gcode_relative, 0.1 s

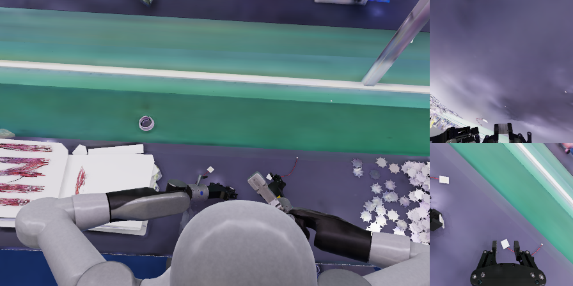R 380 -154 58, 76 15 -63, 52 -73 45, 33. L 346 -23 32, 26 -66 -71, 54 71 -46, 17. Camera 40 32 1173, 39 0 -92, 3 -100 1

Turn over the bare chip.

T1 G91 G1 X-1.7 Y-0.5 Z-1.5 A2.0 B0.3 C-3.5 S34.0
T2 G91 G1 X0.1 Y-0.9 Z-0.1 A1.6 B-3.1 C-2.0 S11.4
